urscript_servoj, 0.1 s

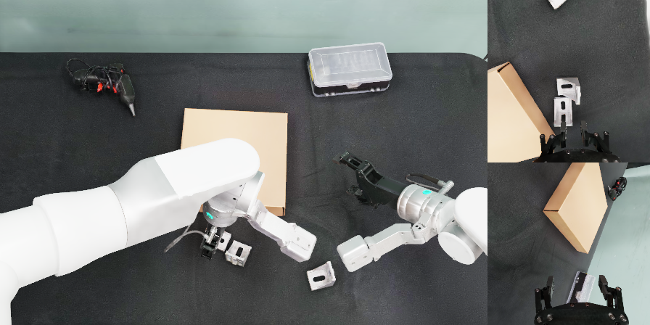R joints 63 60 -86 -89 -20 -13 14, 538 -190 117, 58 56 -59, 43 41 81, 70. L joints -90 10 112 -73 -13 40 -68, 446 38 79, 4 9 -99, -93 37 0, 23. Camera 99 -6 1088, 43 0 -90, -1 -100 0
servoj([1.1076, 1.0552, -1.4965, -1.5557, -0.3569, -0.2196, 0.2461]) # right
rq_move(1) # right
servoj([-1.5705, 0.1789, 1.9562, -1.2764, -0.2305, 0.6975, -1.1890]) # left
rq_move(172) # left

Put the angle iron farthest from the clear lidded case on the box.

rq_move(0) # right
servoj([-1.5557, 0.1725, 1.9636, -1.2620, -0.2273, 0.6910, -1.1771]) # left
rq_move(174) # left
